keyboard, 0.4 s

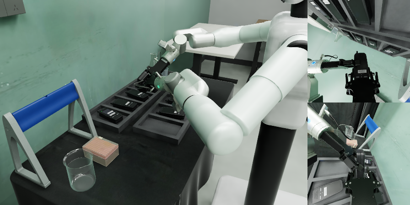R -33 460 1000, -64 52 -56, -76 -35 55, 47. L -40 446 966, -48 32 82, -64 51 -58, 54. Camera 650, 0 50 87, 100 0 0

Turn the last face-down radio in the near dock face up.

R> d22 r18 w20 z5 L> f2 x12
